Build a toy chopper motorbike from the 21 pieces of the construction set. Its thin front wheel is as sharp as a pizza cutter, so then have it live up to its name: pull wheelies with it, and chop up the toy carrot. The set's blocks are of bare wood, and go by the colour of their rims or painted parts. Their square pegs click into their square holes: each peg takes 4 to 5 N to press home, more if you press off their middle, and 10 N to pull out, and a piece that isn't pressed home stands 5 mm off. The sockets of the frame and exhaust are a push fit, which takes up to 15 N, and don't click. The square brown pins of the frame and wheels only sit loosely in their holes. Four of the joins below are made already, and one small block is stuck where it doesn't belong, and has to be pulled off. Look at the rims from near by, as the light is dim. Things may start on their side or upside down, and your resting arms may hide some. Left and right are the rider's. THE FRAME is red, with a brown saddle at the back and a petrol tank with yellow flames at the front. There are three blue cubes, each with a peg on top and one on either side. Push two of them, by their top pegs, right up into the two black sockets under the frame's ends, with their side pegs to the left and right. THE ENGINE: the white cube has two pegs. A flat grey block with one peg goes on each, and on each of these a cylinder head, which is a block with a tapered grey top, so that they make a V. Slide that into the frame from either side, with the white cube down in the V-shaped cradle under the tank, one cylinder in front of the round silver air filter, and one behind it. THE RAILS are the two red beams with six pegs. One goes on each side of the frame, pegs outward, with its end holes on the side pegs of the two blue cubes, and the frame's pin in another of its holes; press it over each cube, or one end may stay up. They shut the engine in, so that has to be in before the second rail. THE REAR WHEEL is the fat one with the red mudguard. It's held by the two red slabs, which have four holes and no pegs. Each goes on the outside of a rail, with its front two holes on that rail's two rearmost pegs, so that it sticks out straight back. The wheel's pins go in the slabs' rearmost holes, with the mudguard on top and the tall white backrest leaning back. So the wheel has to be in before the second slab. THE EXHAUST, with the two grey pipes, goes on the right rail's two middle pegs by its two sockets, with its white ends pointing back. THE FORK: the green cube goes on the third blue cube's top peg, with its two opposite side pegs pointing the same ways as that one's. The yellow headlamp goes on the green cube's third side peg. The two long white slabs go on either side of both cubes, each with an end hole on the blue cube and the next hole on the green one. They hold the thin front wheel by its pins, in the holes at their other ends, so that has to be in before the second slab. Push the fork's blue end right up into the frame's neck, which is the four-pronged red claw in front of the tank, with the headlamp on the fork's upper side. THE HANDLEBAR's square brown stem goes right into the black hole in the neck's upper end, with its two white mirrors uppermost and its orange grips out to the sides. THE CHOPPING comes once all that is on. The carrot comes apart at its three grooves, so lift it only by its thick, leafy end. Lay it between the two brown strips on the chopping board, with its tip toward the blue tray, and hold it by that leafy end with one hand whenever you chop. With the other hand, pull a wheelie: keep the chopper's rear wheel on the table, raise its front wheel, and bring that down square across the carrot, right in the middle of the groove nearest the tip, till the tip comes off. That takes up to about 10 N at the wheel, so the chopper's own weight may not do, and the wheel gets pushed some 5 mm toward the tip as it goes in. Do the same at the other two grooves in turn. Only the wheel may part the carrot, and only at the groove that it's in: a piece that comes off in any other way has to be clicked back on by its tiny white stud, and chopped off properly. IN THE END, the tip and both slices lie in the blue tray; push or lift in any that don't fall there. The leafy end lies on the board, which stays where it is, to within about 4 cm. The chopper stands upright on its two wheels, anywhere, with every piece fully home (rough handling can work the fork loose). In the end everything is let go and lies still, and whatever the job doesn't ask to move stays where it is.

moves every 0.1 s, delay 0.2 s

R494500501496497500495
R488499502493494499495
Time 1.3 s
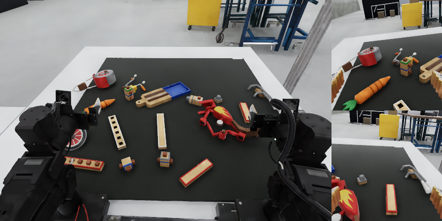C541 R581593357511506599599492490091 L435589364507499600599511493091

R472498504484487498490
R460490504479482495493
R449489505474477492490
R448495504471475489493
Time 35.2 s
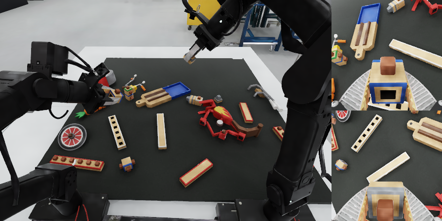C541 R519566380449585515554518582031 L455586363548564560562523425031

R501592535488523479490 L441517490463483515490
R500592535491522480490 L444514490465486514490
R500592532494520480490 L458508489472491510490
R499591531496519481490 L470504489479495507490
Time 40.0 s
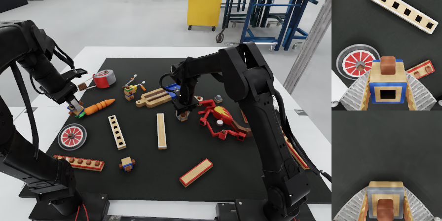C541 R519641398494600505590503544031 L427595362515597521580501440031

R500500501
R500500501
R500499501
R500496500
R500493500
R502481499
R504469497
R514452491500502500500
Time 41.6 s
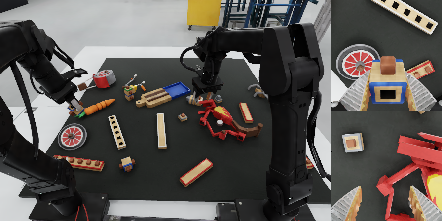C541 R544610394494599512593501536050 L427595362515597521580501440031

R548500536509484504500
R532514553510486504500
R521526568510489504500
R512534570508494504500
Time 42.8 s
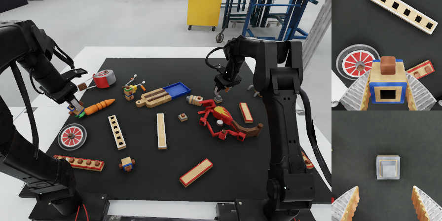C541 R567627425493598521590497544053 L427595362515597521580501440031

R501493506503500504500
R501494506503500504500
R501493506503500504500
R501494506503500504500
R501494506503500504500
R501494506503500504500
R501494506503500504500
R501493506503500504500
R501494505503500503500
R501494505502500502500
R499494504
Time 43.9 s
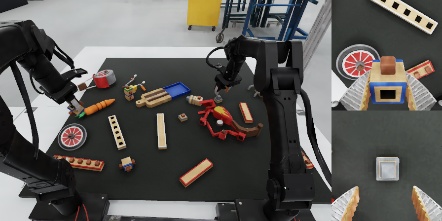C541 R568627426492597521590498544053 L427595362515597521580501440031

R499495503
R499498501
R499498501
R499498501
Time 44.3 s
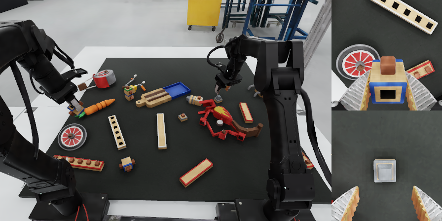C541 R568625427491597523590498544053 L427595362515597521580501440031

R499498501
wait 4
R500505500
R500509501
R499519503
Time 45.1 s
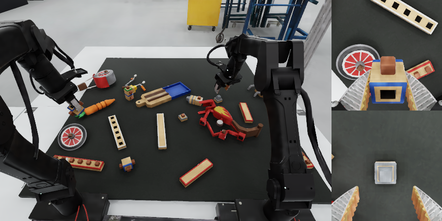C541 R568625427490597524590498544053 L427595362515597521580501440031

R498526504
R498523504
R497524502
R497523501
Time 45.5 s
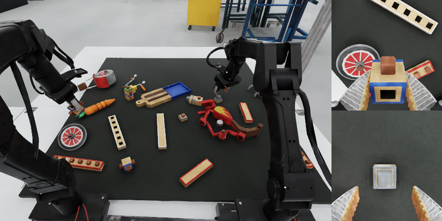C541 R568630429490597523590499544053 L427595362515597521580501440031

R496523501
R496520500
R496519499
R496517499
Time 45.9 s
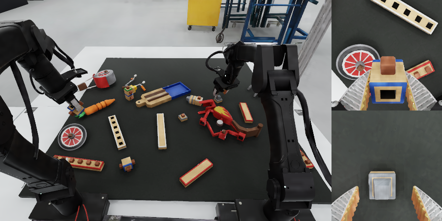C541 R568634430490597524590498544053 L427595362515597521580501440031

R495517498
R495518498
R495516497
R495516497
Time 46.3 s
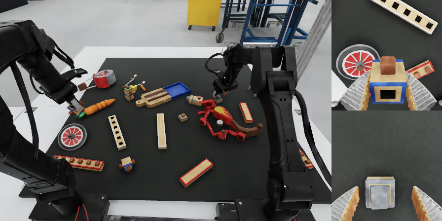C541 R568636431490596524590498544053 L427595362515597521580501440031

R495515497
R495513497
R495512496
R495510495
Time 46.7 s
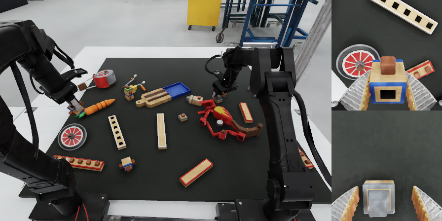C541 R568638431490596524590498544053 L427595362515597521580501440031

R495510495
R495510495
R495509495
R495509495
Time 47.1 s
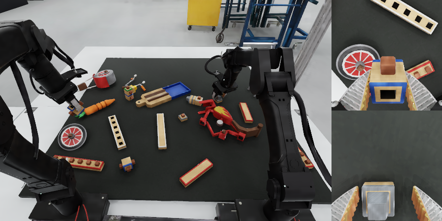C541 R568639432490596525590498544053 L427595362515597521580501440031

R496509495
R496509495
R496509495
R495509495
R495509495
R495509495
R495509495
R497508495
R497507496
R497507496
R497507496
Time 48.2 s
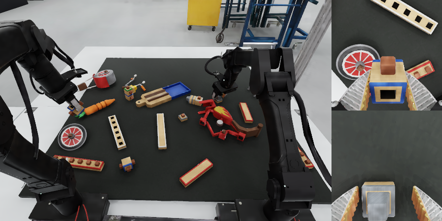C541 R568639431490597524590498543053 L427595362515597521580501440031

R497507496
R497507496
R497507496
R497507496
R497505497
R497504498
R497504498
R497504497
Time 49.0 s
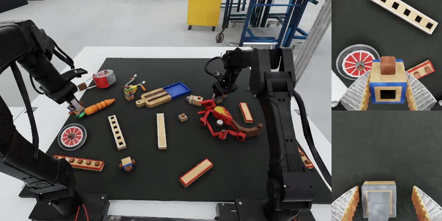C541 R568640431490597524590499543053 L427595362515597521580501440031

R497504497
R497504497
R497503498
R497503498
R497503498
R497503498
R497503498
R497503498
R497503498
R497502498
R498502498
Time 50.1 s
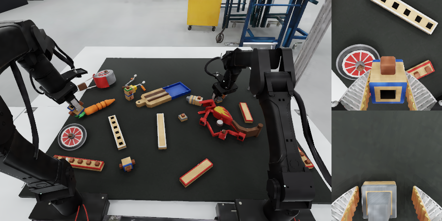C541 R567640431490597524590499543053 L427595362515597521580501440031

hold
hold
hold
hold
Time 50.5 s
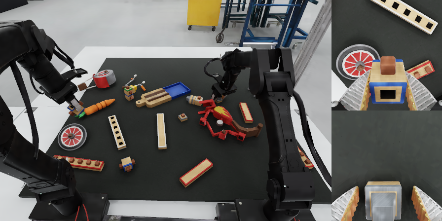C541 R567641430490597523590499543053 L427595362515597521580501440031

R500499500501500500460
R500499500501500500460
R500498501501500500467
R500496501501500500471
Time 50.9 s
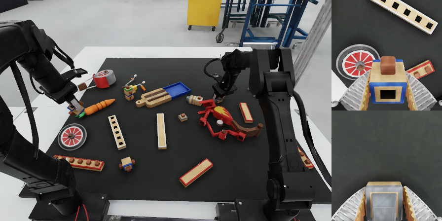C541 R567642430490597523590499543030 L427595362515597521580501440031

R500496501501500500471
R500497501501500500471
R500493501
R500490501
R498476500
R496464499
R485447495
R473433491
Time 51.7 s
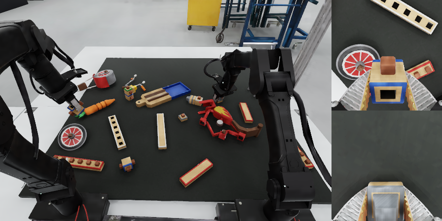C541 R567642430490597522590499543030 L427595362515597521580501440031

R459426481503499500490
R469433485505500500490
R466434480505501499490
R472451474503502499490
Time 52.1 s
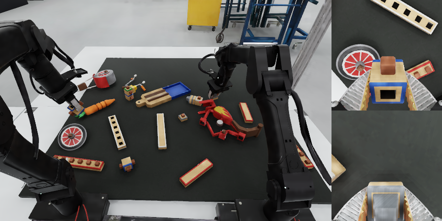C541 R554630427488597522589501546030 L427595362515597521580501440031

R473463468500503499490
R472468467501503498490
R480469476502503498490
R482472477504503498490
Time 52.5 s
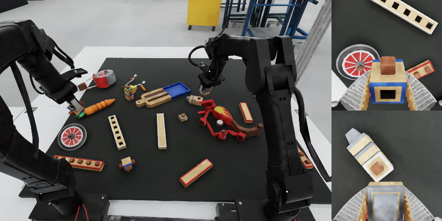C541 R543622419487597521589502546031 L427595362515597521580501440031

R482476476505503499490
R479480472506503499490
R482477483508502500490
R481481486509502500490
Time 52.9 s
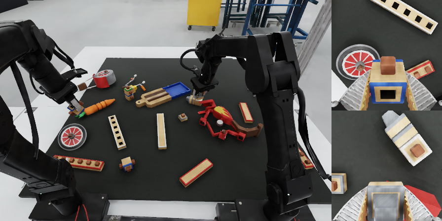C541 R535623408488598517589503546031 L427595362515597521580501440031

R484487486510503501490
R485493481509503500490
R487489487509503501490
R488487496510503502490
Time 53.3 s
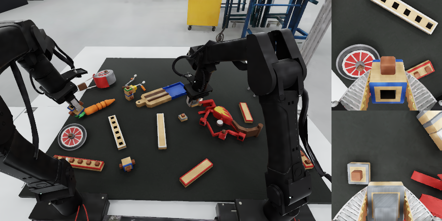C541 R528626398488598517589503546031 L427595362515597521580501440031

R493488501511503502490
R496490500510503501490
R495489501509502501490
R495485504509502501490
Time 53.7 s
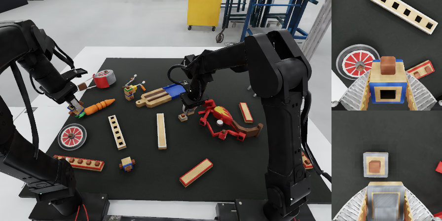C541 R525631393488598518589503546031 L427595362515597521580501440031

R497483507509502501490
R500483508509502501490
R501485509509501500490
R501486508508501500490
